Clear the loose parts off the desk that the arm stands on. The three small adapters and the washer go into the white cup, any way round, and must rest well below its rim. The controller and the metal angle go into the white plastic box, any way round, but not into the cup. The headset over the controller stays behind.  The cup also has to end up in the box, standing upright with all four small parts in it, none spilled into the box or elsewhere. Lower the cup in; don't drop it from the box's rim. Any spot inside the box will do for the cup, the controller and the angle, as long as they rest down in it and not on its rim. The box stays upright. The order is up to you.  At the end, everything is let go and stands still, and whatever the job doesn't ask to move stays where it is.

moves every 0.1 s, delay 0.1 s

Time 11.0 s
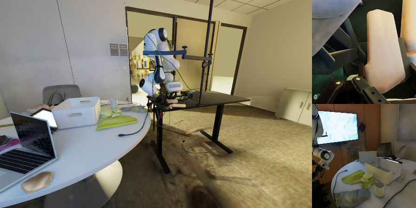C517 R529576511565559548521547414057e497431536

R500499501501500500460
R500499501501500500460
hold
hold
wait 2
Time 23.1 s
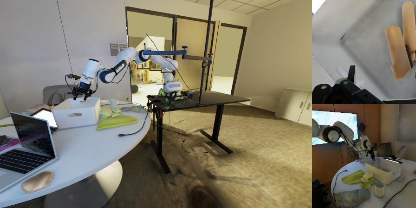C517 R343559471457590491541529586079e464471543

R558488500487533474500
R561497502488534474500
R565502506490535474500
R569502507491535474500
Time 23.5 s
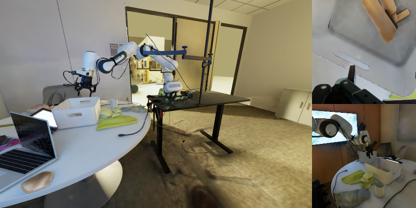C517 R358554470478597490576524561079e467460545

R574501509493535474500
R577501510495535474500
R581502513497536474500
R583502514498536474500
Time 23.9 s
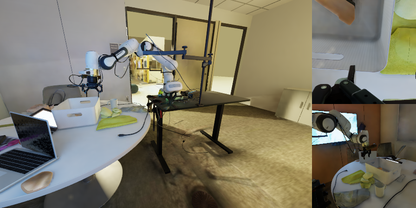C517 R376556472497599487595507529079e469452548

R586503515500535474500
R587503516502535474500
R588503517504534474500
R588503516505534475500
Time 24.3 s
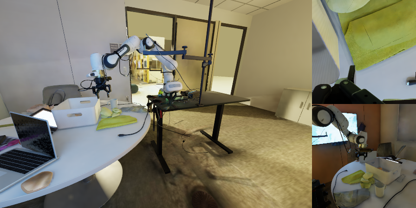C517 R397559476516597485598483495079e473444551

R589503517507534475500
R589503517508534474500
R589502517510533474500
R588502517511532474500
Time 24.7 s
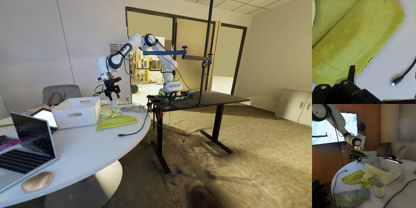C517 R420563480535592483584461461079e477438553

R587502516512532474500
R587502516514531474500
R586501516515530474500
R585501516517529474500
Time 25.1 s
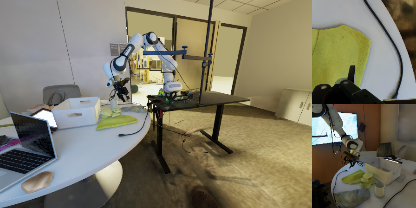C517 R440566484550585481559451436079e480434554

R584501515518528474500
R584501515519527474500
R583501514521526474500
R583501513522525474500
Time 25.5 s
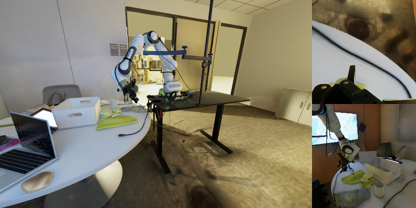C517 R466571490566572478521454414079e482432555

R582500512523524474500
R581500512524523474500
R579500511525522474500
R577501511526520474500
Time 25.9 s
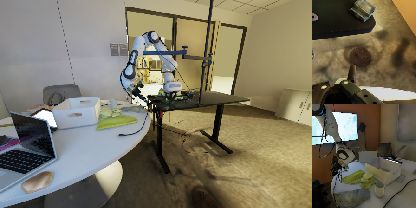C517 R489573495578558476490475404079e482432554

R569502509525518476500
R562502507523516478500
R549501503519512481500
R539500501515510484500
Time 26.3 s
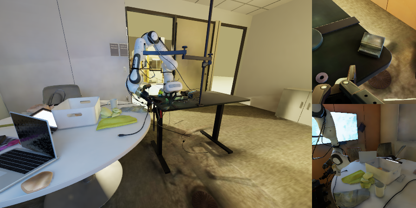C517 R507576500585547475471501404079e482434552

R525497498510506489500
R514496495506504493500
R508494494503502495500
R505493492502502496500
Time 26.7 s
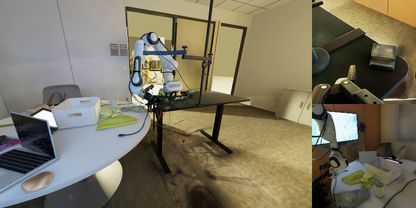C517 R512577501586543474467510406079e480435551

R505493493501501496500
R505493493501501497500
R503495494
R502496494
